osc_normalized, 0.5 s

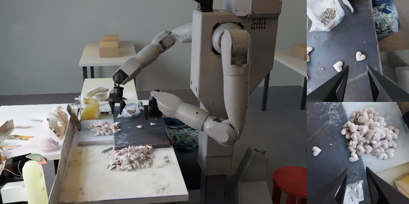R 549 -240 56, 11 47 -88, 95 -30 -4, 45. L 346 -135 52, 2 -58 -81, -100 5 -6, 46. Camera 534 1803 865, -9 -93 -34, -99 10 0

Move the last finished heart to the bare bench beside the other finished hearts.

[0.001, 0.010, -0.033, -0.001, 0.000, 0.001, -0.03, 0.007, -0.006, -0.030, -0.004, 0.004, -0.006, -0.05]
